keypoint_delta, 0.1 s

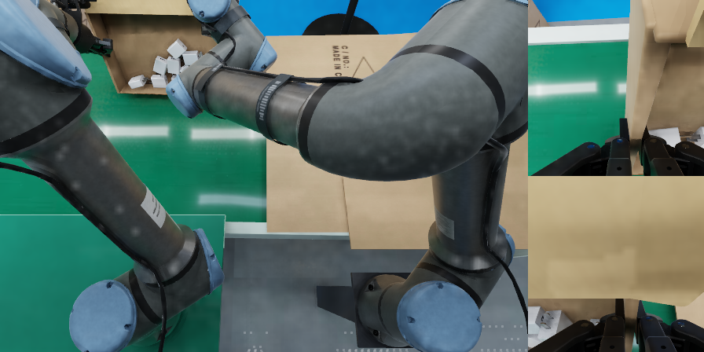R -94 639 645, 2 83 56, 100 0 -4, 9. L -470 691 638, 2 89 45, 100 0 -4, 9. Camera 833, 0 94 34, 100 0 0

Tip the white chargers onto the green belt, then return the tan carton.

R500517477511468538493468538 L497517485491474541508474540
